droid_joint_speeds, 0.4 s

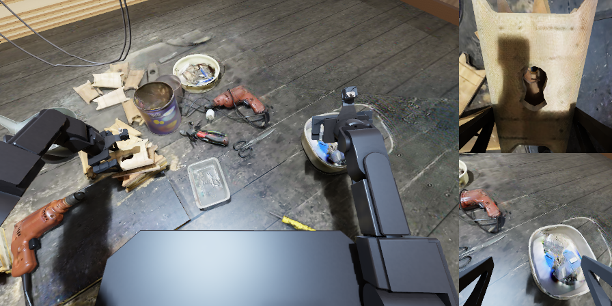R joints -6 11 0 -95 -1 1 45, 600 -274 303, 83 -9 -55, 0 -99 17, 99. L joints 36 -37 -32 41 -7 -68 -19, 547 410 158, 7 -19 -98, -92 -39 1, 85. Torso joints 327. Base. Camera 217 24 769, 50 0 -87, 0 -100 0

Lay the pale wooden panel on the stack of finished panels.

[0.00, 0.00, 0.00, 0.00, 0.00, 0.00, 0.00, 0.01, -0.60, -0.20, 0.87, 0.51, 1.03, 0.12, -1.22, 0.56, 0.000, 0.000, 0.000, 0.000]
